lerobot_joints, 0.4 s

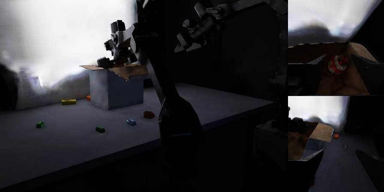R joints -1 92 77 -25 -8 -7, 464 -235 229, 77 13 -62, 16 -99 0, 86. L joints -21 144 133 -20 10 -15, 635 -21 158, 73 -45 -51, -34 -89 31, 63. Camera -427 708 330, 75 -62 -23, -63 -77 0
{"right_j1.pos": -1.3, "right_j2.pos": 91.5, "right_j3.pos": 77.1, "right_j4.pos": -24.7, "right_j5.pos": -8.2, "right_j6.pos": -6.7, "right_grip.pos": 100, "left_j1.pos": -20.6, "left_j2.pos": 144.5, "left_j3.pos": 132.9, "left_j4.pos": -19.6, "left_j5.pos": 9.6, "left_j6.pos": -15.4, "left_grip.pos": 73}

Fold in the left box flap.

{"right_j1.pos": -1.3, "right_j2.pos": 91.5, "right_j3.pos": 77.1, "right_j4.pos": -24.7, "right_j5.pos": -8.2, "right_j6.pos": -6.7, "right_grip.pos": 100, "left_j1.pos": -22.0, "left_j2.pos": 141.6, "left_j3.pos": 132.9, "left_j4.pos": -22.9, "left_j5.pos": 4.4, "left_j6.pos": -18.6, "left_grip.pos": 73}
